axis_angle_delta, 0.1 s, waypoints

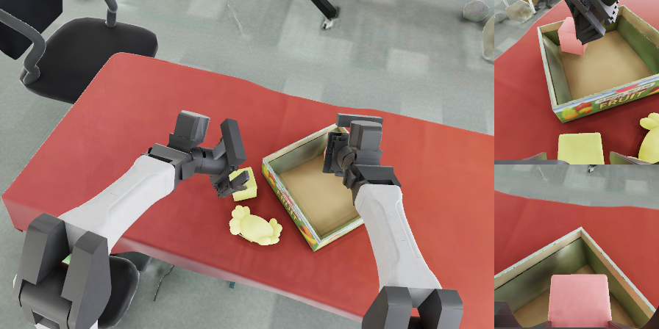R 617 -111 69, 73 13 -67, 17 -98 0, 49. L 506 123 90, 45 -68 -58, -87 -49 -10, 74. Camera 151 2 770, 49 14 -86, 28 -96 0

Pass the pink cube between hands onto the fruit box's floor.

right position: 0.0 0.0 0.0; rotation: 0.45 -0.74 0.50 0.2; gripper: 0.8
left position: -0.1 0.2 -0.7; rotation: 0.87 0.29 0.39 0.9
